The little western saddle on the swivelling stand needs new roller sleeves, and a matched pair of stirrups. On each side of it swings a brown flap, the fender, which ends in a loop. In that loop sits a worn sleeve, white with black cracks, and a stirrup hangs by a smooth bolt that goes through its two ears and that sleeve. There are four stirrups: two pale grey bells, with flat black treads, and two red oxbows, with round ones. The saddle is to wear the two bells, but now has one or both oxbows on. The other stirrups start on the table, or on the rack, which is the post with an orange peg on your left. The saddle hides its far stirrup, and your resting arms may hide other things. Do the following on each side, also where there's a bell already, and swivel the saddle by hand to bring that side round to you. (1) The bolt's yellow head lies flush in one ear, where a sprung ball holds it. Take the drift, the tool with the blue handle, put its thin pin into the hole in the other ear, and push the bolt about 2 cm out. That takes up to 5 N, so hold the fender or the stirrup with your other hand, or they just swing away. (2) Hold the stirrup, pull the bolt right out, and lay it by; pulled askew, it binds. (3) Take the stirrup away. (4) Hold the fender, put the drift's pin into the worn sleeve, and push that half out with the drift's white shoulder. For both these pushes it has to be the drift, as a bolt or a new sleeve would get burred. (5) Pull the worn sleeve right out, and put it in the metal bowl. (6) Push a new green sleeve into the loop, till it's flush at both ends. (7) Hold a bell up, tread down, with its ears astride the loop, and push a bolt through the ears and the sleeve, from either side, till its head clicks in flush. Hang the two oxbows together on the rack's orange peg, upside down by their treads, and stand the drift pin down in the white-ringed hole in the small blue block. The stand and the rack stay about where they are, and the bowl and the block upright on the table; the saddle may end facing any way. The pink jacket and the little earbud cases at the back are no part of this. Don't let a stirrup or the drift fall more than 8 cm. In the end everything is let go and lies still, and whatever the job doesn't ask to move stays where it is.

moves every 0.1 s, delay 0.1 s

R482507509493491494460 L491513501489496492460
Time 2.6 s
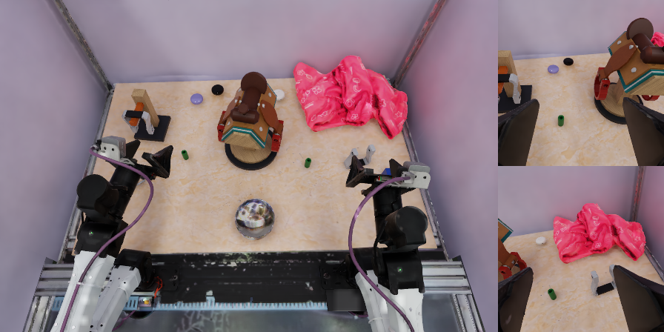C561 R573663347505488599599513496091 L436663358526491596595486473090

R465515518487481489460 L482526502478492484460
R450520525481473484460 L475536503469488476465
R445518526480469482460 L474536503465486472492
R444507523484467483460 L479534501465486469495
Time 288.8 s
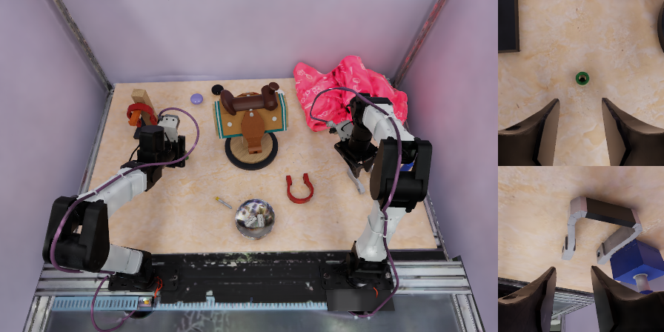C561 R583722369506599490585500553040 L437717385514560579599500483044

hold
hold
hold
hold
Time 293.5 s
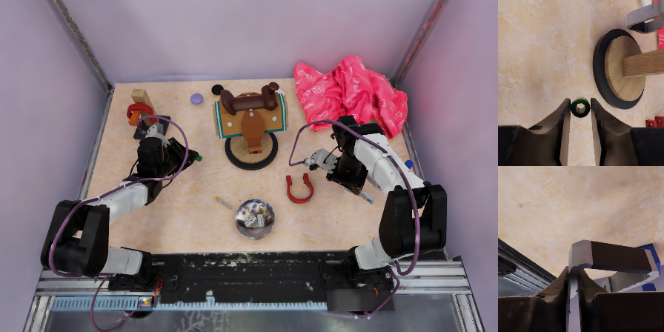C561 R573715347508600495535501594008 L450714382530545584574434509019

R491536462503447498492 L536480483493493446490
R494537479504460499492 L545477484492496446490
R496535495505474499492 L551477485490497446490
R499529510506487500492 L553480493490499456490
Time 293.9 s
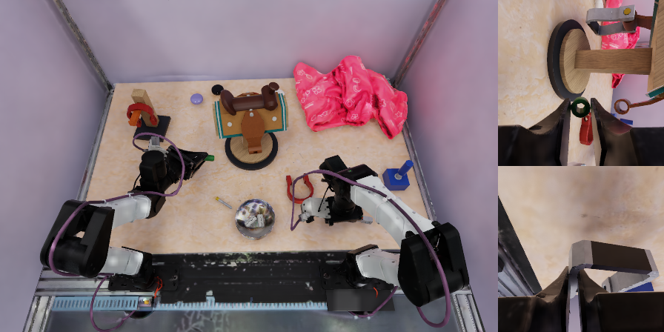C561 R570728329511599496487505599008 L463709377545530584527406519019

R499529515507493500492 L552482500491498465490
R499519514505495500492 L540485508495497477490
R500510512505497500492 L531486516499495486490
R500501512505497500492 L515488516502494492490
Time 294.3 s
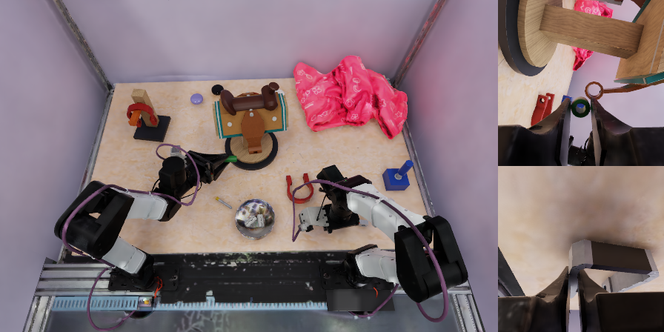C561 R569735331510599500483502598008 L479706376555524580501404528019

R500499508504498500492 L505493512502495496490
R502499505502498499492 L498498508501496498490
R502499503 L497501506501497500490
R502499503 L498501505
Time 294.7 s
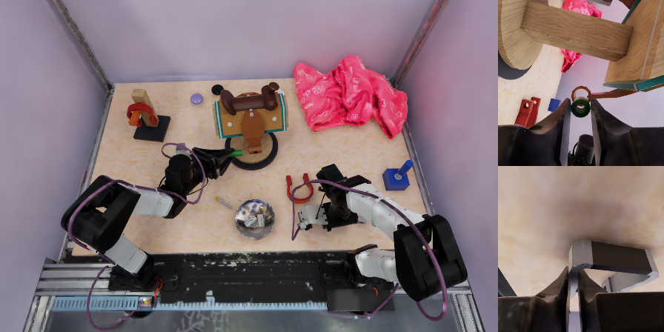C561 R569735333509600502482499598008 L480704378553521582497404527019

R502499502 L498501505
L499501504
L499501503
hold
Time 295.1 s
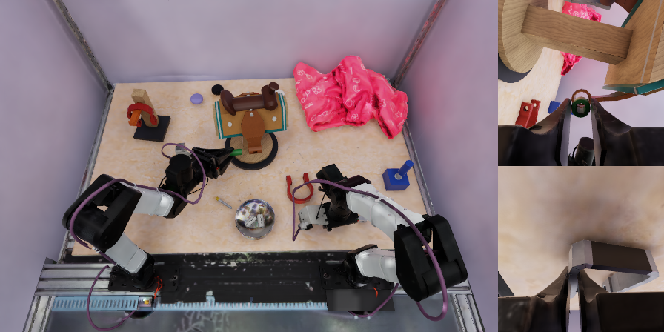C561 R569735333510599503480499598008 L480705379552521583497404527019

hold
R500499500500500500520
R500499500500500500520
R500498500500500500519
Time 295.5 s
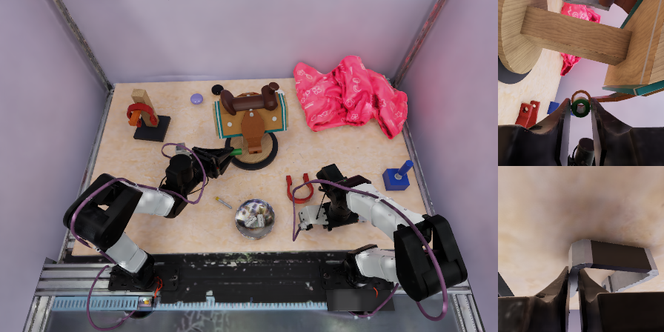C561 R569735333511599503480499598017 L480704379552521583496404526019

R499497499
R499493499
R500489499
R499472500501503501500
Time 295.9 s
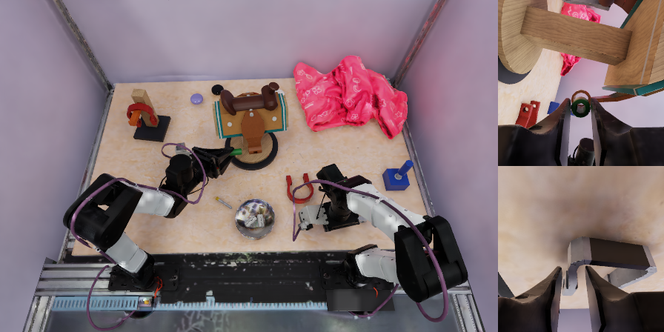C561 R569734333511599504480498598027 L480704379552521583497404526019

R497454502501505502500
R488452511507517507500
R483459514510529512500
R479474512509538517500
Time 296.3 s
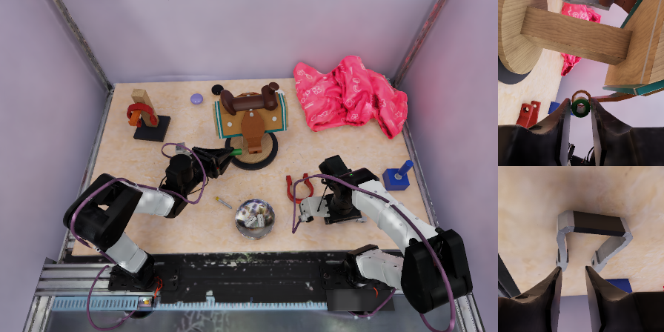C561 R568722338507599512490489599027 L480704379552521583497403526019

R475480513509543521500
R471480519511545524500
R469479523512546527500
R467478528513546529493
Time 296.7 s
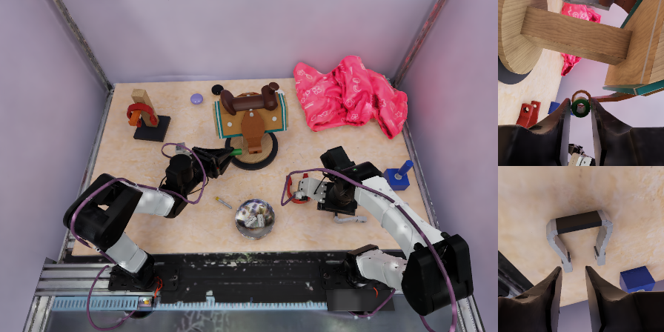C561 R564719339499599516523484596027 L480704379552521583497403526019

R466477532513546531493
R464476535512545534495
R463475537512544536500
R462474538511543538500
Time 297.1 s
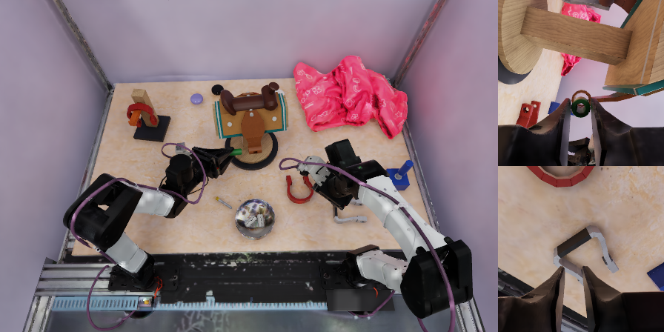C561 R557716345484594529567489573021 L480704379552521583497403526019

R461472539511541539500
R461473539509539541500
R462474538507538542500
R463478537504536544500
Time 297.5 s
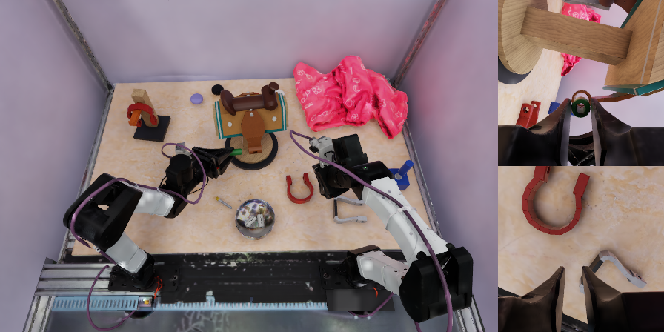C561 R549711353470584545590510542021 L480704379552521583497403526019

R463480535503534546500
R462479536502531547500
R462476537502529548500
R462473539501527550500
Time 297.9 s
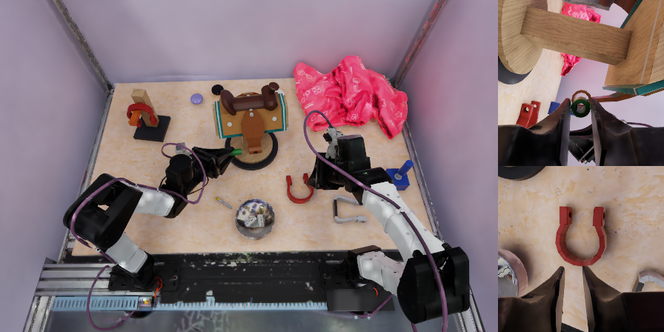C561 R541711358458572555589544511021 L480704379552521583497403526019

R463472540500525551500
R463474539498522552500
R463473539498519553500
R463470539498516554500
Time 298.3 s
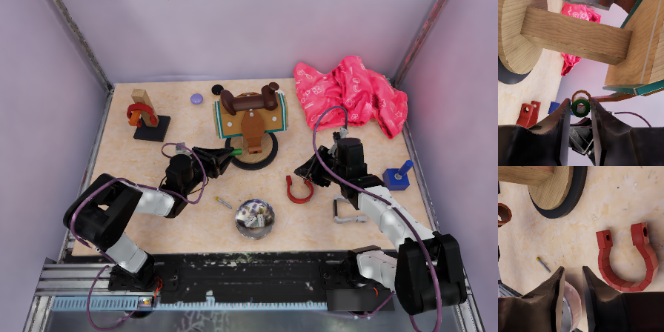C561 R532712366446556563563576487021 L480704379552521583497403526019

R463467539498514554500
R461466539500510550500
R459464538502507546500
R458465533506503534500
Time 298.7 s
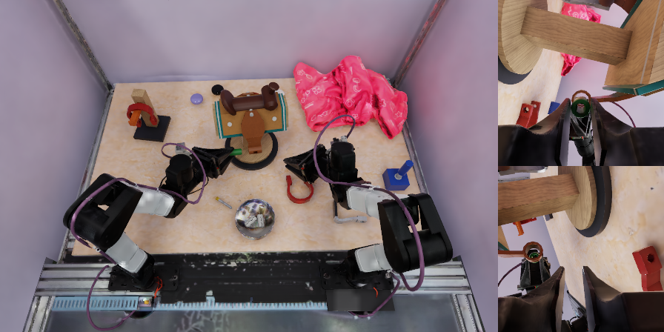C561 R524714374438541567528591470021 L480704379552521583497403526019

R461465530508501524500
R473462524511501516500
R483460523512501511500
R492466517511501508500
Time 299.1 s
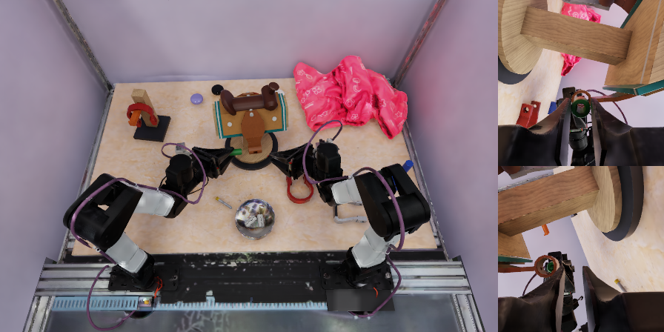C561 R514713379433531567510594467021 L480704379552521583497403526019

R494473513509501506500
R494476511508500505500
R495477511508500505500
R495480509507500504500
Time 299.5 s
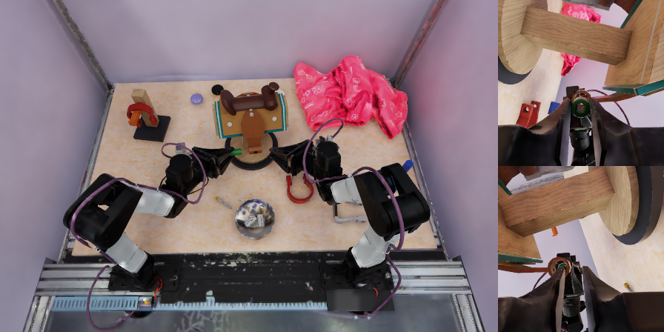C561 R514710381433527569506595470021 L480704379552521583497403526019

R496486505505499503500
R497494501
R498499500
R499501499
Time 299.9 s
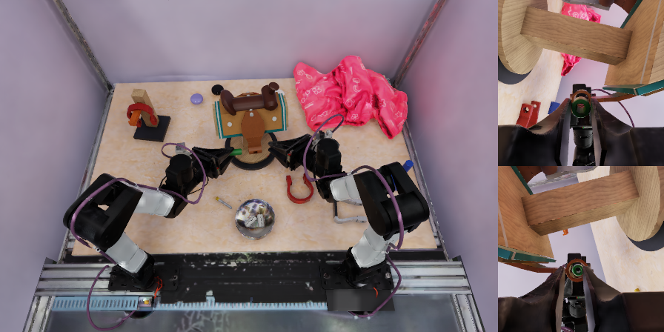C561 R513706383432520570503597475021 L480704379552521583497403526019

R499501498
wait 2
R495502499 L505500501500499499490
R490503499 L509500502
R487504499 L511500503499497499490
R486504501 L513501503499496498490
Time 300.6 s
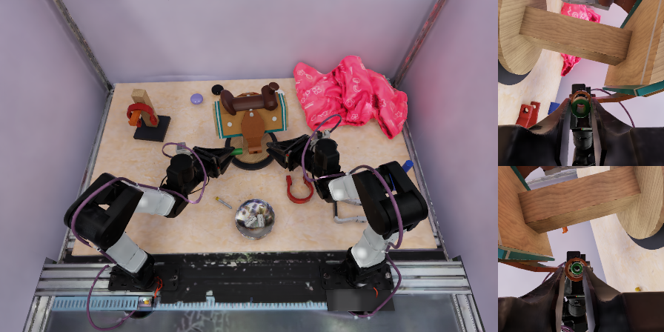C561 R511706383431521569504597475021 L481704379552521583497403526019

R493503503 L509501503499496498490
R499500505501503499500 L503504503499496499490
R503499505501503499500 L499502503499497499490
R503499505 L499500502
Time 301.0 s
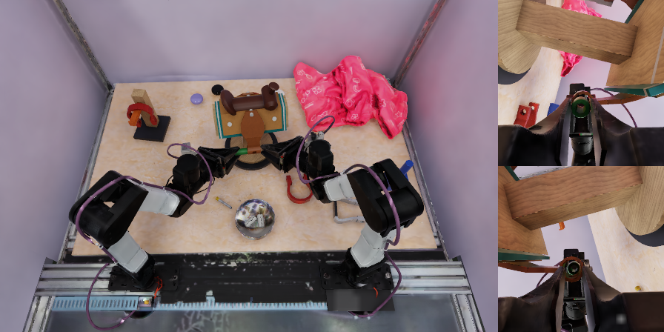C561 R507707382430521568504597474021 L484705379550521584497404526019

R503499505
R503500504
R503501503
R503501502
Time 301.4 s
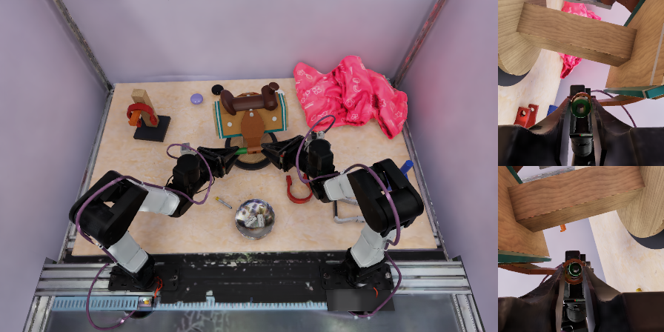C561 R507707383431521569504597475021 L484705380549521584496404527019

R502501501
hold
L501498500
L500498500
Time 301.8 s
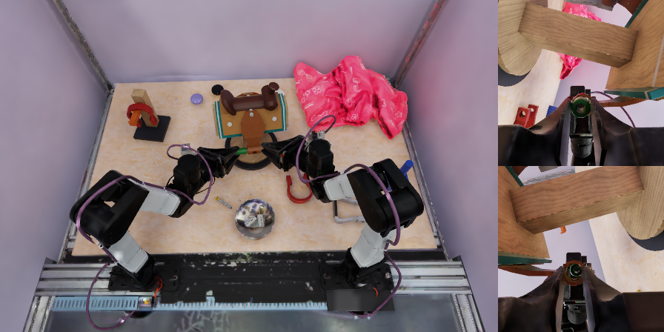C561 R508707383431521569504597475021 L484705380549521584495404527019

hold
hold
hold
hold
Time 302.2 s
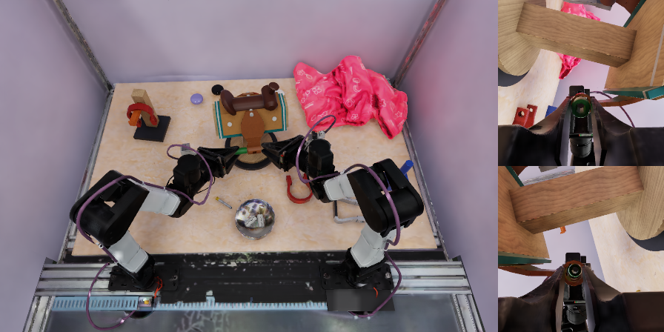C561 R508707383431521569504597475021 L484705380549521584495404527019

hold
L503499498500500501490
L506498496500500503490
L506498496
L503499498
R499501499 L502500499
R498501499 L504500498
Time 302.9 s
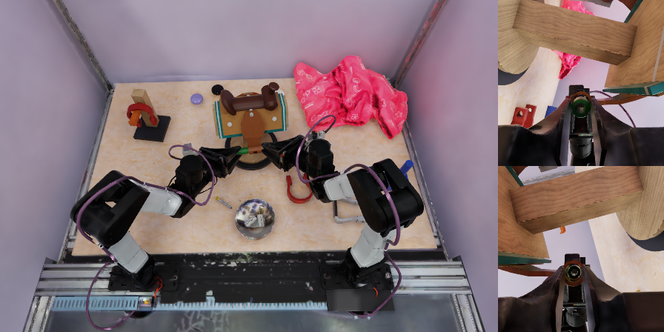C561 R508707383431521570504597475021 L486704379549521585495404526019

R498501499 L506500498
R498501500 L507500498
L510500499
R498501500 L513500499
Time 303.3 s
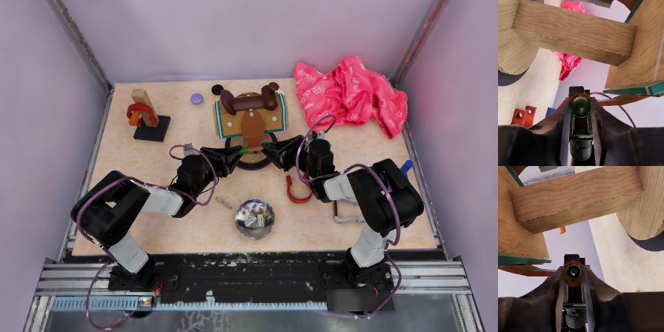C561 R508707383431521570504597475021 L487704380547521585496404526019

L516500500
R498500500 L517500500
R498500500 L512500499
R498500499 L507500499
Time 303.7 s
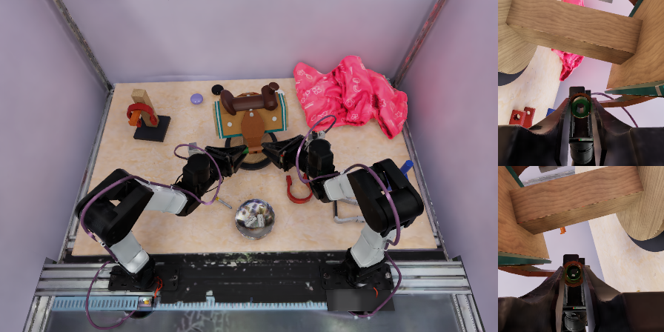C561 R508707383432521570504597475021 L490704380547522586497404526019

R497500499 L505500498
R497500499 L505500498
R497500498 L505500498
R498500498 L505500498
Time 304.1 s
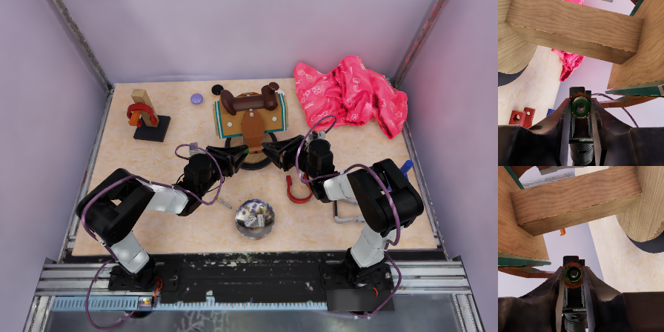C561 R508707383432521570504597475021 L490704380547522586497404526019

R498500498 L505500498
R498500499 L504500498
R498500499 L504500498
R498500499 L504500498
R498500499 L504500498
R498500499 L504500498
R498499499 L504500498
R500500499 L502500499
R501500499 L500501499500500500490
L501501498500500500523
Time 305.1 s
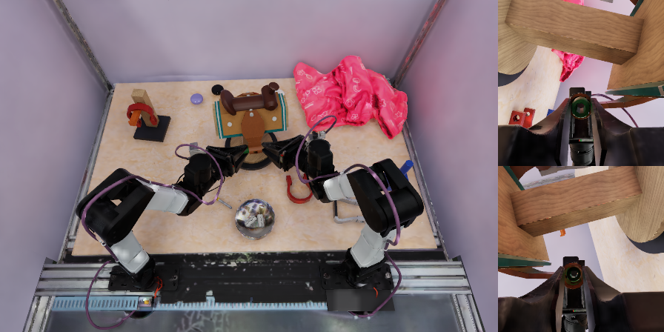C561 R508707384433521571505597475021 L490704380547522586497404526019

L501501498500500500523
L501501497500500500520
R502500500 L501500496
R513498494 L489497489
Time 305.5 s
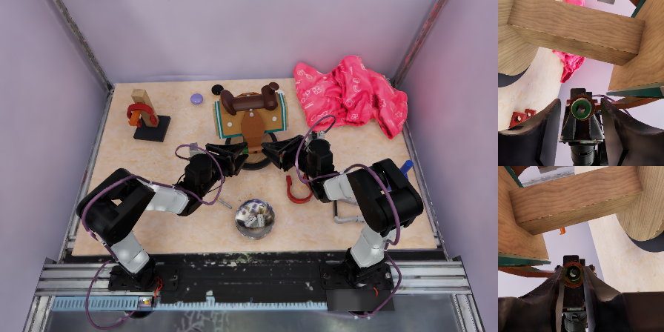C561 R508707383432521570505597475021 L490705381546522586497404526041

R523495488500501499500 L476496481
R519484480505503487540 L464494474
R514473473510506475540 L455493470
R505472474515507464540 L456503474492502507500
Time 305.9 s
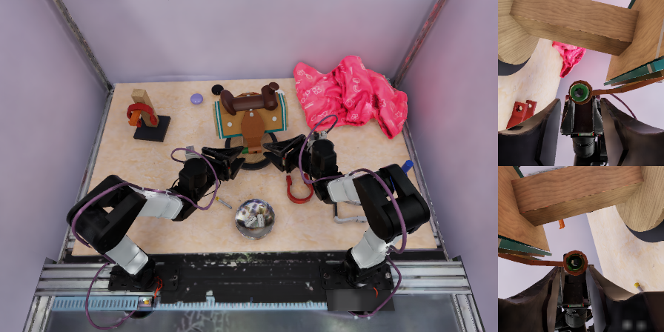C561 R509703380430522568508597477046 L487702375548520585496403525041

R500484477514509457528 L461519473482503516500
R502505489511511452524 L471536472470507525500
R508517497510513448512 L477551470461509530500
R513523502511513447500 L479561470454510533488
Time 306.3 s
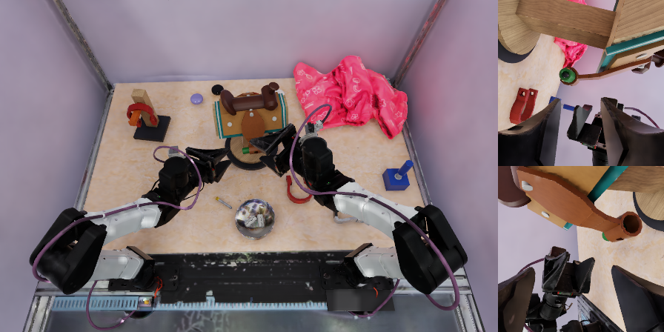C561 R501689370438530573541591498087 L478696370549534581506407535041

R516520505513512446500 L476569464450510534488
R516518509515510447500 L472572457447511533492
R516521512515509447500 L469571453445510531500
R517527514515508446500 L468564449444510528500
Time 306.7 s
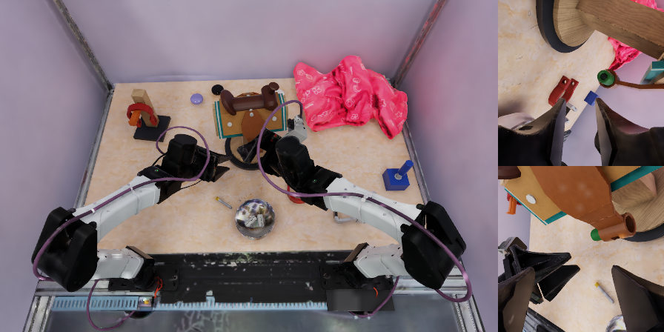C561 R497691368455542579575565509087 L477707367541573554532432566030

R517528515516507447500 L467556447445510525500
R516526519517506447500 L467548445445509521500
R516524521518505448500 L466542443444508519500
R519514519515506462500 L471529450457506514500
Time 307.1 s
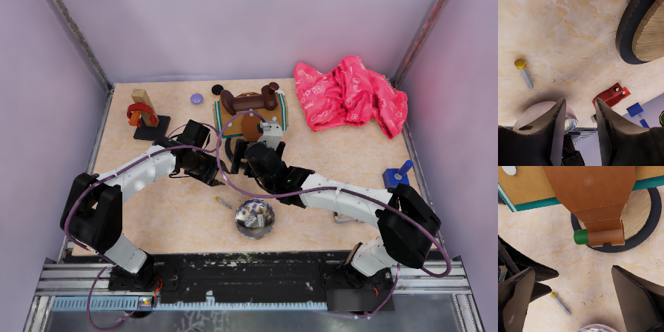C561 R494699370470547583594529517087 L474719362529594518547469583030

R522504515511507475500 L475516458470503509500
R522492513509508488500 L479504465482502505500
R519488512508508494500 L483499475488500503500
R516488510506508496500 L485499480490499503500
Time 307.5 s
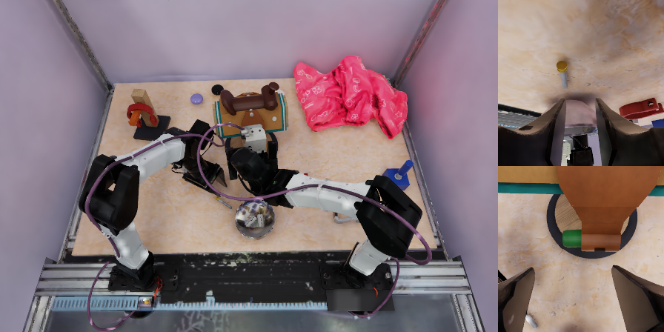C561 R496704372481547586598503520087 L471725355522597493553494585030

R515489509506508497500 L486499483491499503500
R513490508505507498500 L487499485492499502500
R510492506504505499500 L490499487494499502500
R507494504502504500500 L494500490496500501500
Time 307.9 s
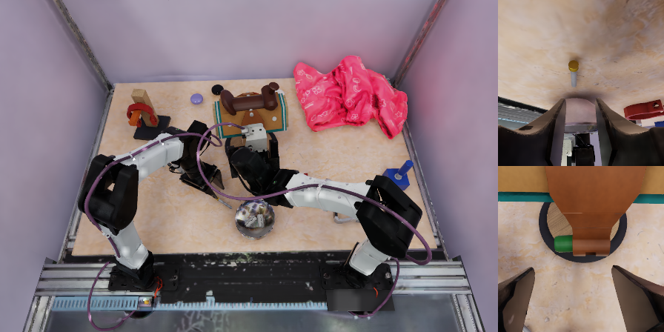C561 R498702373486544589599499516087 L469725353521597488552499586030

R504496502 L497500493
R502497501 L499500496
R501497500 L499501497
R500498500 L500502498
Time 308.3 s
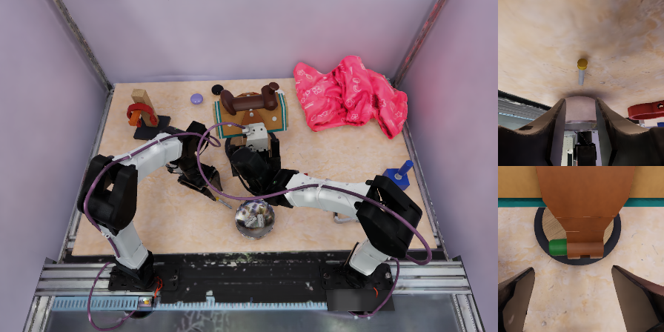C561 R499702374488543589599498514087 L468724351521597487552501585030

L500502499
hold
R501502500
R501503499
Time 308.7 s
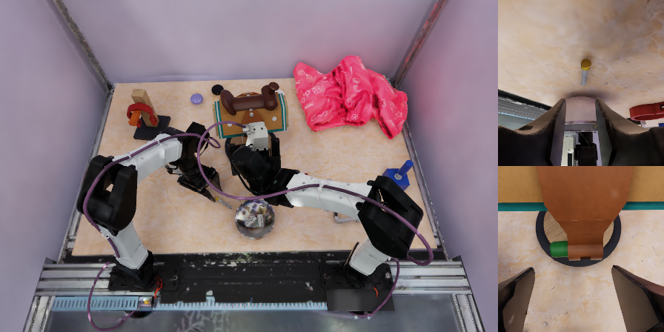C561 R499701374488543590599499514087 L468725351521597486552501585030

R501503499
R500503499
R500502499
hold
hold
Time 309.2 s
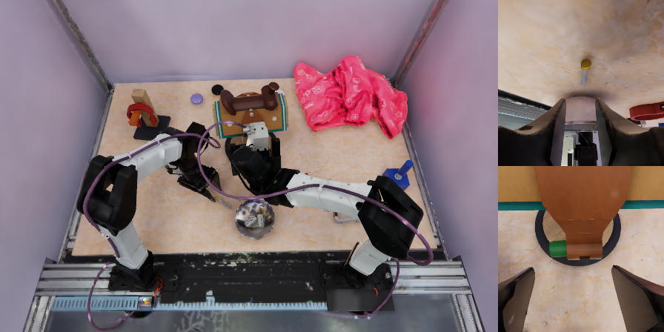C561 R499701374488543589599499514087 L468725351521597486552501585030

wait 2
R498503506
R497505511500499499500
R495508517
R492511519501499497500
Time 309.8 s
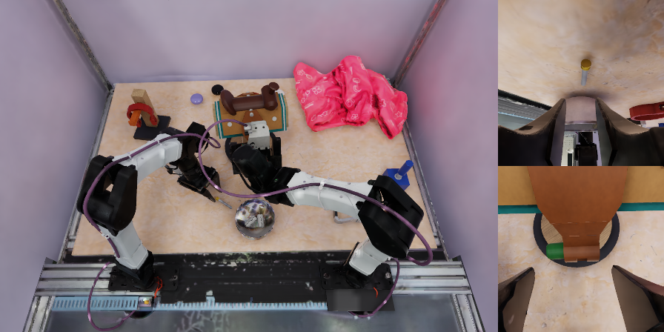C561 R500701375489543589599500513087 L468725351521597486552501585030

R490515520500498496500
R490516520500497495500
R491511515501497496500
R492507510501497498500
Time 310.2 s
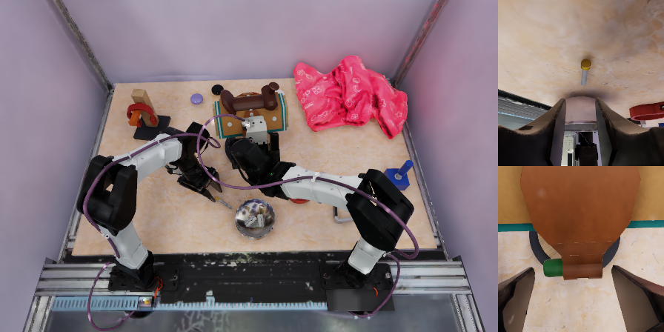C561 R499703380490544589599498512087 L468725351521597486552501585030

R493506504501497498500
R493505503
R494505503
R494505503
